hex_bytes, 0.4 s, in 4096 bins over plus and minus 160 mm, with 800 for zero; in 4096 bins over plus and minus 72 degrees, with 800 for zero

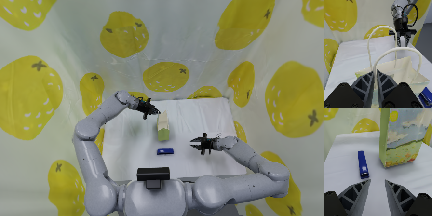R 165 1108 332, -85 48 21, 24 1 97, 22. L -43 991 494, 86 49 -11, -16 4 -99, 3. Camera 1239, -2 88 47, 100 2 0

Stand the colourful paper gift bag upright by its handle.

7F97FD7E8802801800BBB7AC80683B800800800FFF
